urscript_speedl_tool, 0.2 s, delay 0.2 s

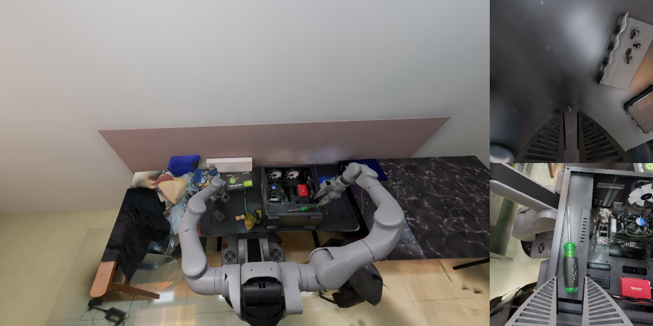R 433 1122 571, -35 94 -4, -11 0 99, 38. L -269 1386 719, -23 97 13, -50 -1 -86, 19. Camera 1414, -2 78 62, 100 2 0

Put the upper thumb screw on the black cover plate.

speedl(in_tool([0.000, 0.000, 0.000, 0.00, 0.00, 0.00]), a=5) # right
rq_move(170) # right
speedl(in_tool([0.002, -0.006, -0.005, 0.02, 0.01, 0.00]), a=5) # left
rq_move(212) # left
